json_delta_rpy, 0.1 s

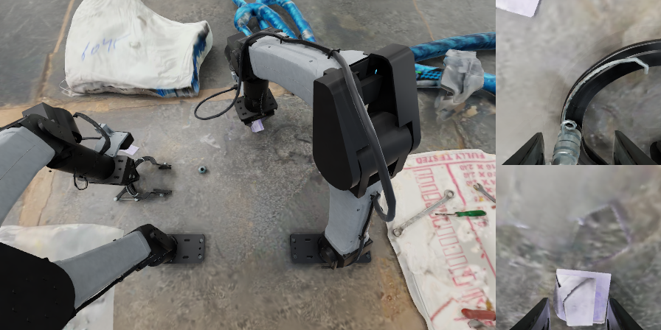R 357 -24 31, 0 -1 -100, 36 -93 2, 39. L 185 325 40, 3 -1 -100, -8 -100 1, 45. Camera 57 -4 546, 30 0 -95, 0 -100 0

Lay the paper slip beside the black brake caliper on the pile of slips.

{"right": {"position": {"x": -3.8, "y": -4.7, "z": 11.4}, "rotation": {"roll": 1.0, "pitch": -1.3, "yaw": -1.3}, "grip": 0.43}, "left": {"position": {"x": 0.2, "y": 0.1, "z": 7.1}, "rotation": {"roll": 1.0, "pitch": -2.0, "yaw": 0.0}, "grip": 0.47}}
